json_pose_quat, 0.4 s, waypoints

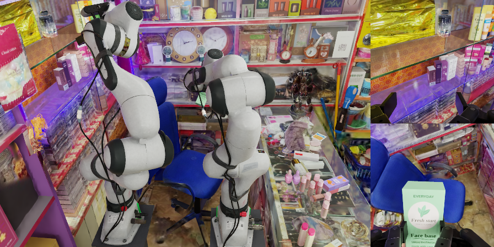R 548 -103 429, 56 17 -81, -14 -95 -29, 46. L 270 367 802, 51 76 -40, 83 -56 0, 89. Camera -889 -178 1111, 85 11 -52, 10 -99 -5
{"right": {"position": [0.548, -0.103, 0.429], "rotation": [0.120, -0.945, 0.109, -0.284], "gripper": 0.046}, "left": {"position": [0.270, 0.367, 0.802], "rotation": [0.259, -0.739, -0.393, -0.482], "gripper": 0.089}}

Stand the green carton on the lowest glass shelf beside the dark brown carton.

{"right": {"position": [0.563, 0.084, 0.487], "rotation": [0.178, -0.917, -0.088, -0.345], "gripper": 0.005}}
